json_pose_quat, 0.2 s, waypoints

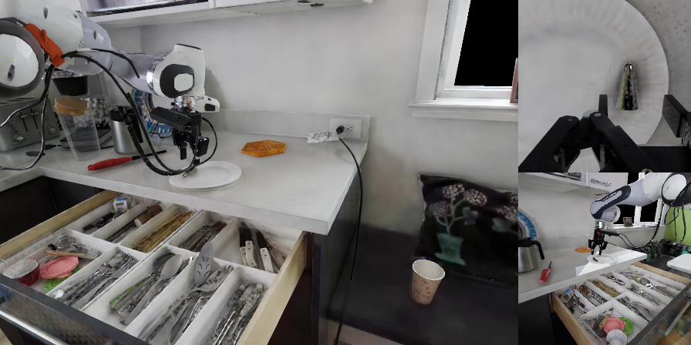R 710 147 57, -2 17 -98, -2 98 17, 56. Camera 100 -607 402, 73 56 -39, 59 -80 -6
{"arm": {"position": [0.710, 0.147, 0.057], "rotation": [0.010, 0.010, -0.996, -0.087], "gripper": 0.056}}

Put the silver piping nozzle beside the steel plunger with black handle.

{"arm": {"position": [0.709, 0.150, 0.024], "rotation": [0.001, 0.011, -0.996, -0.088], "gripper": 0.045}}
